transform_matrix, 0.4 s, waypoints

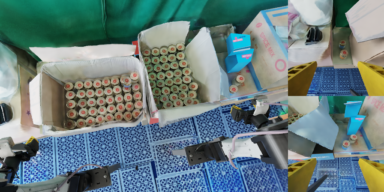R 156 -496 222, 81 -5 -59, -6 -100 0, 94. L 224 533 209, 88 -3 -48, -2 -100 1, 94. Camera 52 10 992, 31 -7 -95, -22 -98 0
right matrix: 0.584 -0.057 0.810 0.156 -0.034 -0.998 -0.046 -0.496 0.811 -0.001 -0.585 0.222; gripper: 0.094
left matrix: 0.479 -0.025 0.877 0.224 -0.005 -1.000 -0.026 0.533 0.878 0.008 -0.479 0.209; gripper: 0.094

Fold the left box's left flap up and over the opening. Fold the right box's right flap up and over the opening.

right matrix: 0.488 -0.022 0.873 0.161 -0.028 -1.000 -0.010 -0.482 0.873 -0.019 -0.488 0.163
left matrix: 0.385 -0.065 0.921 0.244 -0.009 -0.998 -0.066 0.521 0.923 0.017 -0.385 0.178
